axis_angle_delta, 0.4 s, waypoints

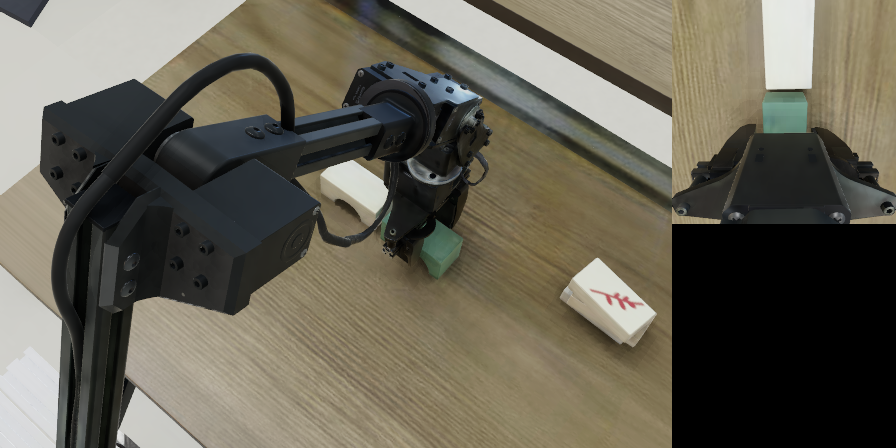R 346 5 31, 0 0 -100, 100 -3 0, 40. Camera 34 -156 617, 40 32 -86, 63 -78 0

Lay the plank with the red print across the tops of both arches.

position: 3.2 -13.9 5.9; rotation: 0.00 -0.04 -1.00 11.2; gripper: 5.1
